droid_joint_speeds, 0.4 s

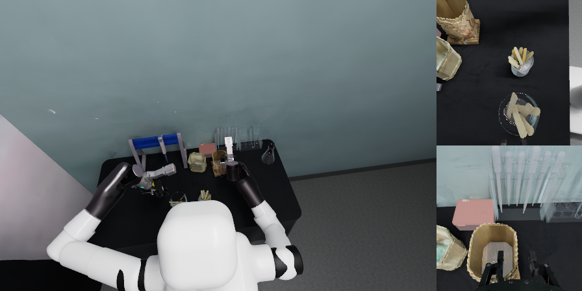R joints 35 12 -27 -89 57 53 -51, 616 -125 173, 79 1 -62, 1 -100 0, 37. L joints -68 67 63 -108 -20 48 -72, 397 214 217, 12 -39 -91, -98 -22 -3, 21. Camera -111 -24 1213, 62 -4 -79, -8 -100 -1

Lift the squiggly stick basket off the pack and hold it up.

[0.01, 0.08, -0.16, 0.27, -0.15, -0.29, 0.30, 0.49, 0.00, 0.00, 0.00, 0.00, 0.00, 0.00, 0.00, 0.71]
